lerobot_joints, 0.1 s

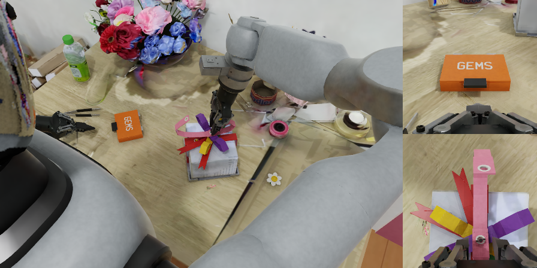R joints 33 75 -85 81 33 -13 -66, 450 24 154, -16 18 -97, 76 64 -1, 27. L joints 127 -32 -53 -90 -45 -18 43, 324 400 41, 65 -60 -47, -68 -74 0, 0. Camera -14 -225 848, 50 31 -81, 52 -85 0
{"right_j1.pos": 33.3, "right_j2.pos": 75.2, "right_j3.pos": -85.0, "right_j4.pos": 80.5, "right_j5.pos": 33.3, "right_j6.pos": -12.7, "right_j7.pos": -66.0, "right_grip.pos": 27, "left_j1.pos": 126.8, "left_j2.pos": -32.0, "left_j3.pos": -53.3, "left_j4.pos": -90.5, "left_j5.pos": -44.5, "left_j6.pos": -18.4, "left_j7.pos": 42.9, "left_grip.pos": 0}

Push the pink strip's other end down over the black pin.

{"right_j1.pos": 35.1, "right_j2.pos": 73.1, "right_j3.pos": -83.1, "right_j4.pos": 79.7, "right_j5.pos": 35.6, "right_j6.pos": -10.0, "right_j7.pos": -69.1, "right_grip.pos": 28, "left_j1.pos": 126.8, "left_j2.pos": -32.0, "left_j3.pos": -53.3, "left_j4.pos": -90.5, "left_j5.pos": -44.5, "left_j6.pos": -18.4, "left_j7.pos": 42.9, "left_grip.pos": 0}
